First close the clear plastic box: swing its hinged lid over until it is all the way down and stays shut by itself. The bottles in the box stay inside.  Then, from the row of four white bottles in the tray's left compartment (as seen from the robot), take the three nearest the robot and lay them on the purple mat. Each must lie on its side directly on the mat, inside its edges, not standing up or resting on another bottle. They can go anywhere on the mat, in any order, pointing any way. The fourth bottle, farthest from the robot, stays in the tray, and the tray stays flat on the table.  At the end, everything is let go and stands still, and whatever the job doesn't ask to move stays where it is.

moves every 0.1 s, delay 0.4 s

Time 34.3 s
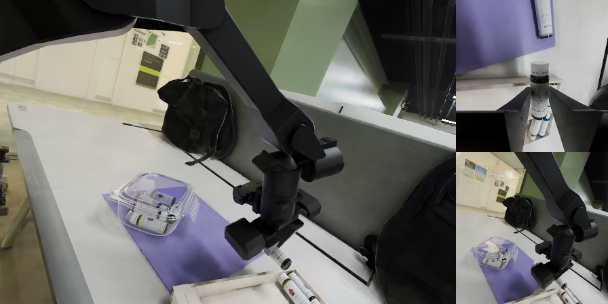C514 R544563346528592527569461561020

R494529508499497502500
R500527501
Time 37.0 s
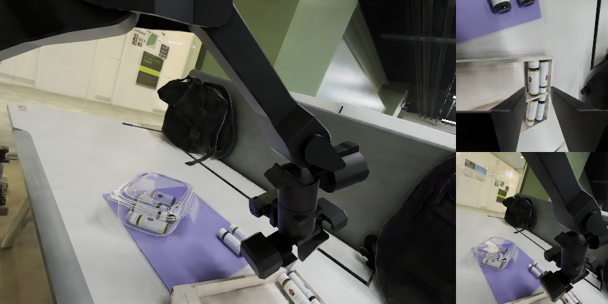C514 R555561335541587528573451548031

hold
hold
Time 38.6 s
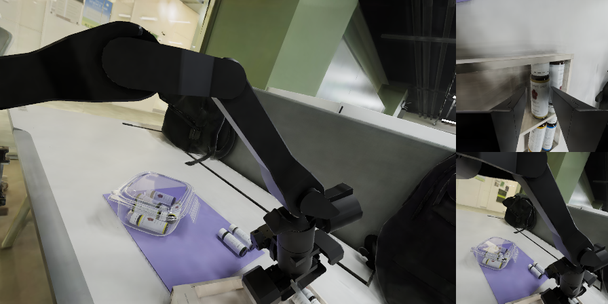C514 R562577337542586529573449546031

hold
R500499500500499500485
R500499501500499500485
R501499499500500500493
R499502501500500501495
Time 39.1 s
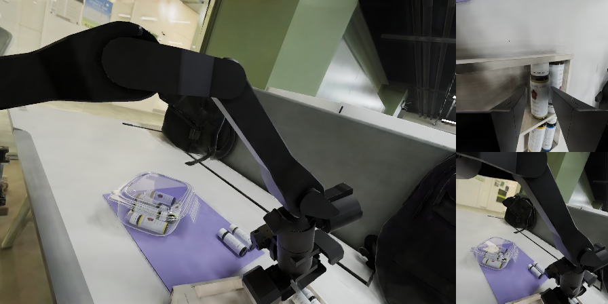C514 R562577337542586529573449546031

R497494499500500500495
R494488497500500500495
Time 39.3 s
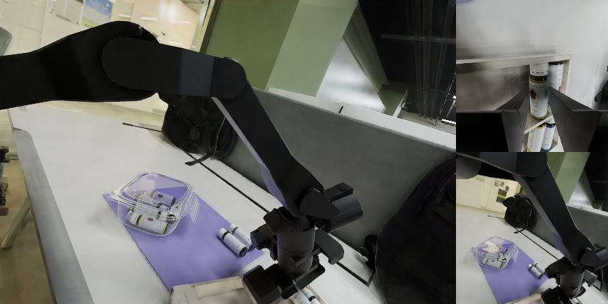C514 R562577337542586529572449547022

R493477495500500500505
R494466496
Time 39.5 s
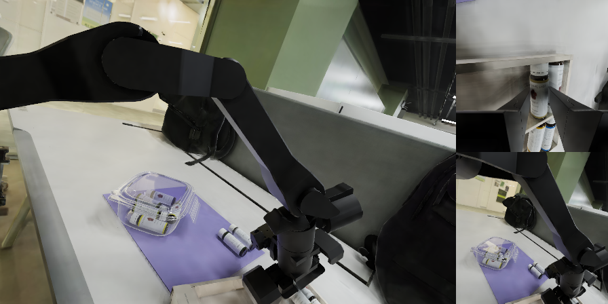C514 R562577337541586529572449547021

R495472496
R497479498
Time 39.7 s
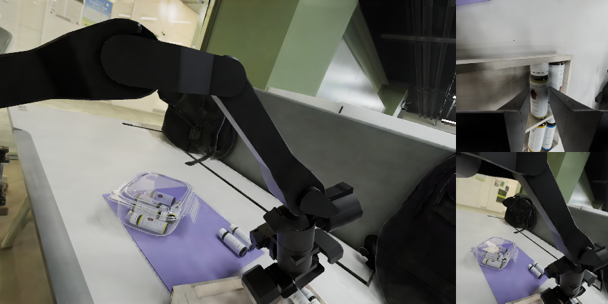C514 R561576337541586529573450547021

R499489499
R499495499
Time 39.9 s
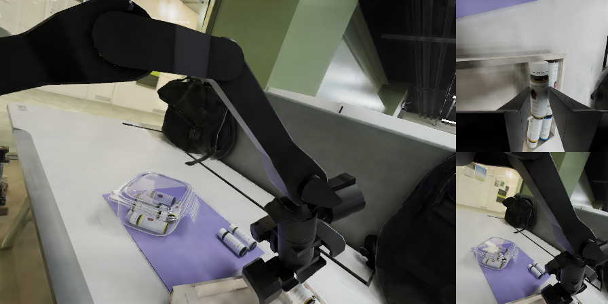C514 R560571336541586529573450547021

R500498501
hold
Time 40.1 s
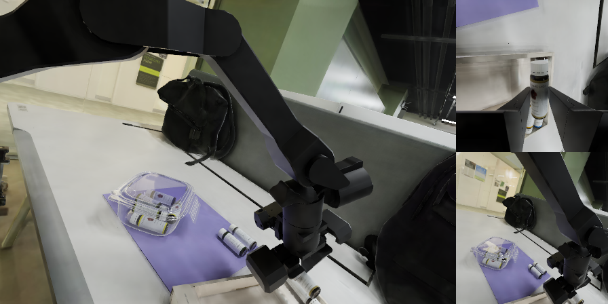C514 R560565336542586529573449547021

hold
hold
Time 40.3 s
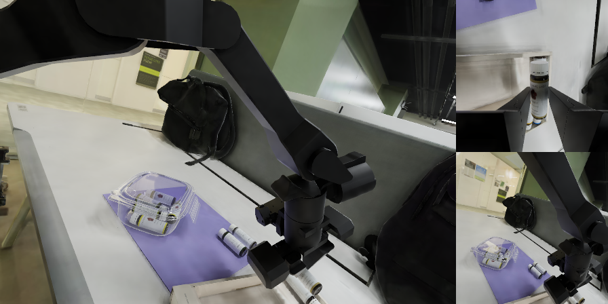C514 R559564336541586529573449547021

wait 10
R491501504498497502500
R482501509496495504500
R464500518493491508500
R450500525491488511500
R442503529489486513500
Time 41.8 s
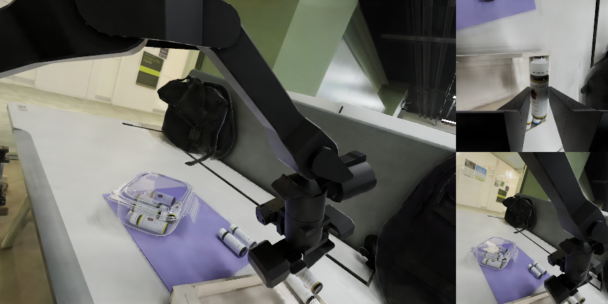C514 R559563336541586529573450547021

R441507529489485513500
R449512524490487512500
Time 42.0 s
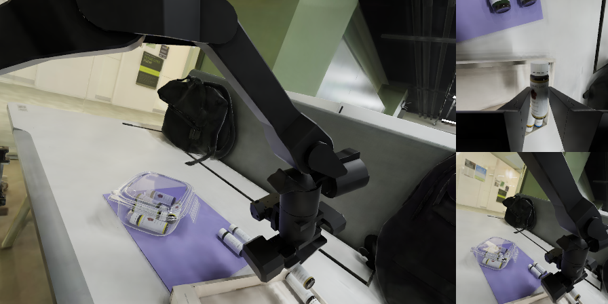C514 R554564338536589528572454552021

R456515521491489510500
R475523512495494506500
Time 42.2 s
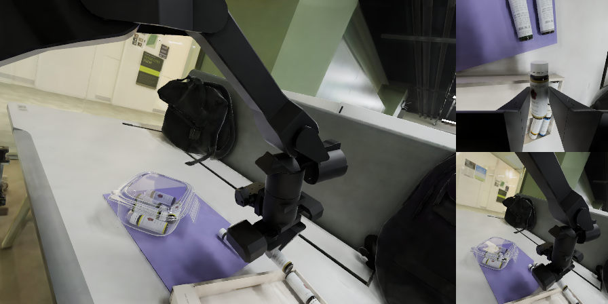C514 R544563343527593525570463561021

R489530505498497502500
R498527500
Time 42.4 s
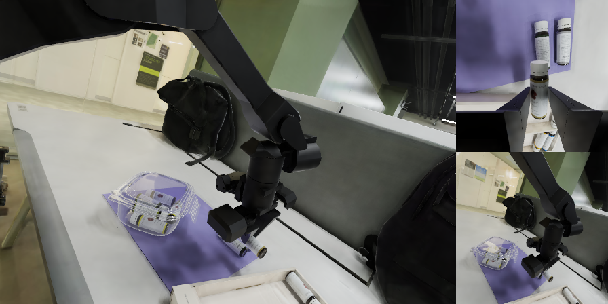C514 R532565349515597521566474570021

R500519501
R500509501
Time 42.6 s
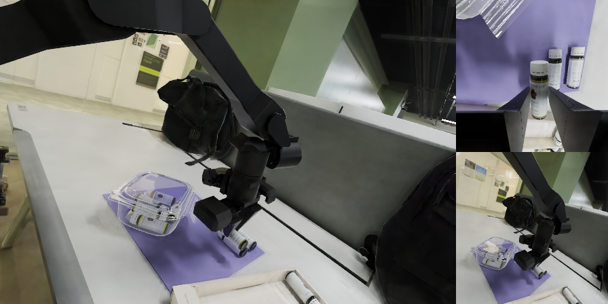C514 R524568353508598516563482576021

R500503500
hold
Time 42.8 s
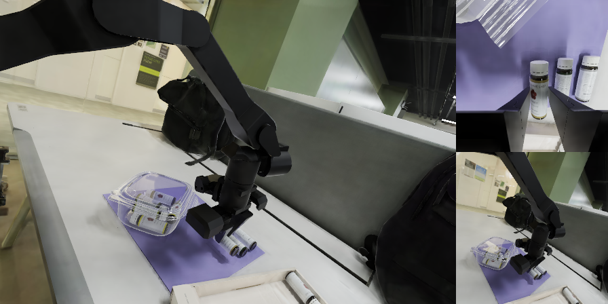C514 R523574353507599515562484577021

hold
hold
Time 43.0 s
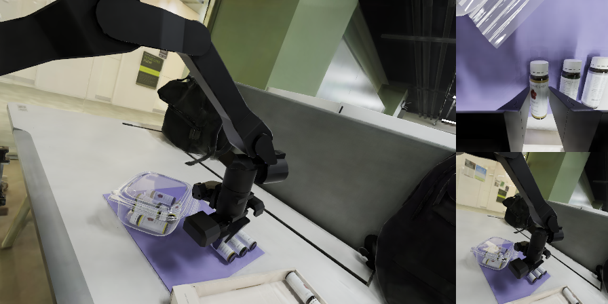C514 R523577353507599515562483577021

hold
hold
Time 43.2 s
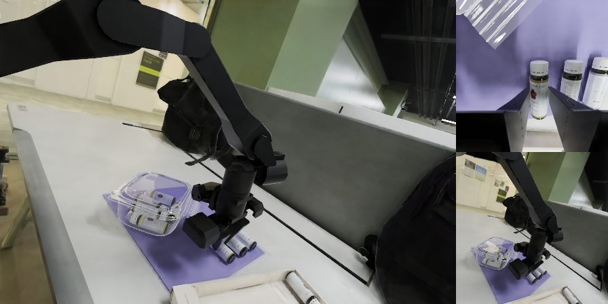C514 R523577353507599515562483577021

hold
R500500499500501500514
R500499500500500500511
R499491499500500500507
R499482500
R496465497
R493453495
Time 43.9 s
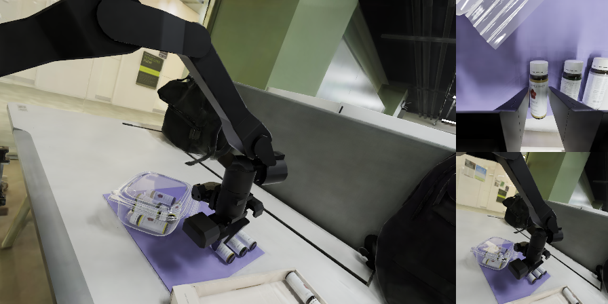C514 R523577353507599515562483577030

R486447490
R482449487
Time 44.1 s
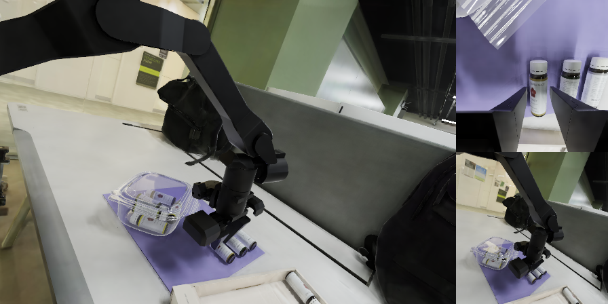C514 R523575353507599515562484577030

R484463488
R488475491
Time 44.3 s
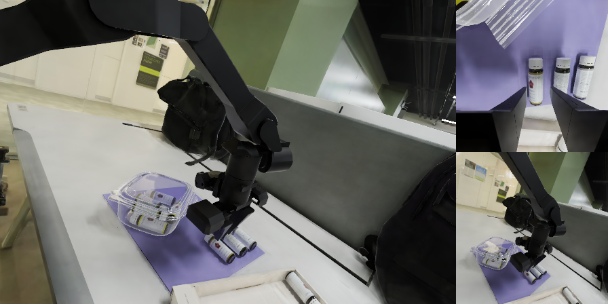C514 R522567353507599515562483577030

R494490496
R497498498
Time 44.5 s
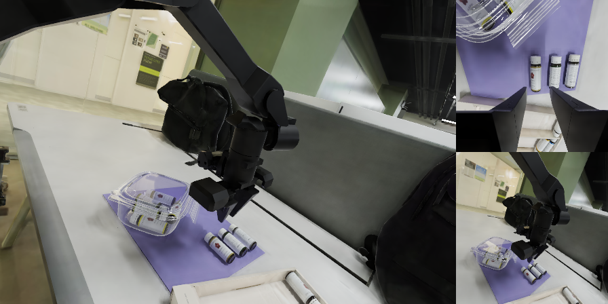C514 R519556351508598516562483577030

R499501499
hold
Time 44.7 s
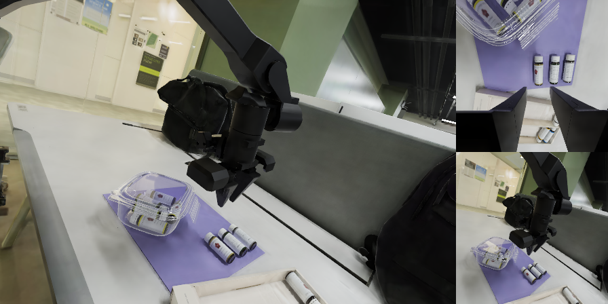C514 R517549349508598516562483577030

hold
hold
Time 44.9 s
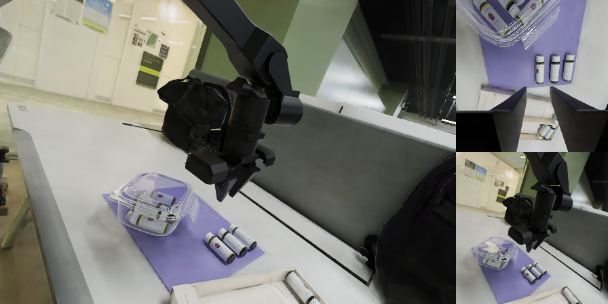C514 R516547348508598516562483577030

hold
hold
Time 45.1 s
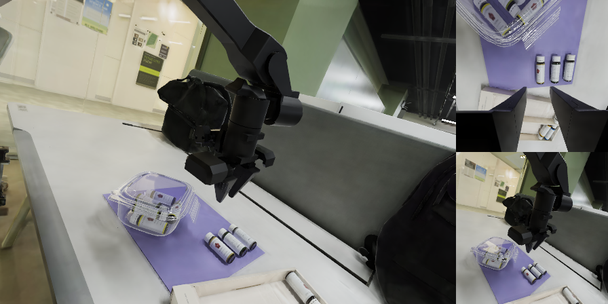C514 R516547348508598516562483577030

hold
hold
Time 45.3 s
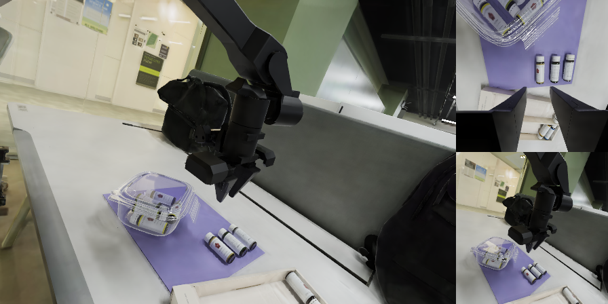C514 R516547348508598516562483577030

hold
hold
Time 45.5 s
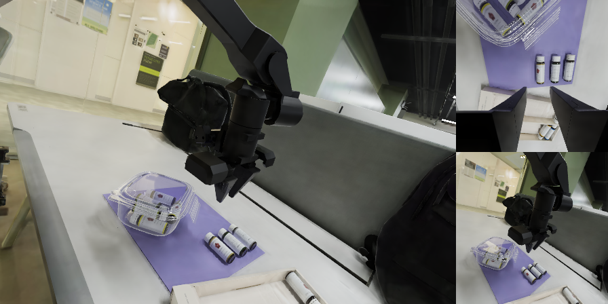C514 R516547348507599515562483577030

hold
hold
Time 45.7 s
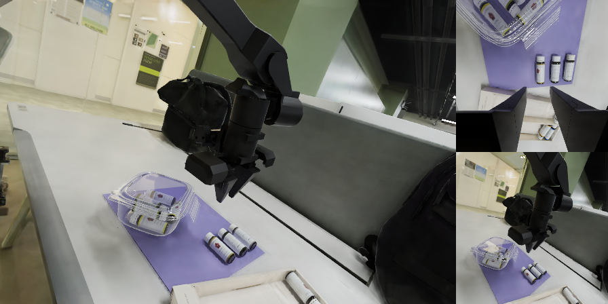C514 R516547348507599515562483577030

hold
hold
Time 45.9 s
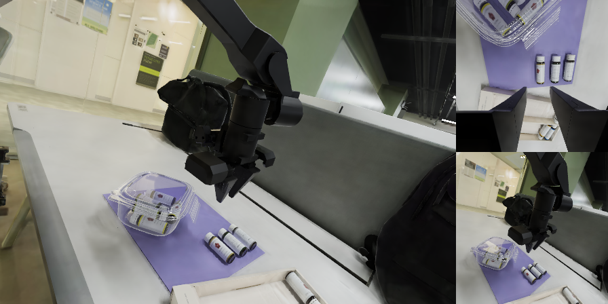C514 R516547348507599515562483577030

hold
hold
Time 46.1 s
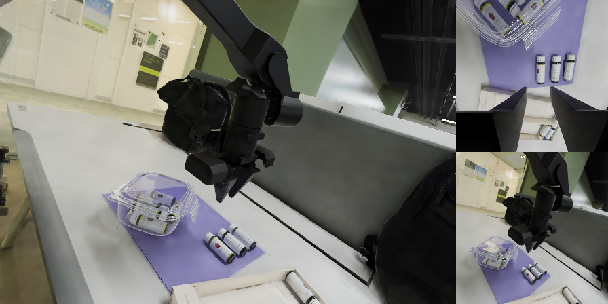C514 R516547348507599515562483577030

done
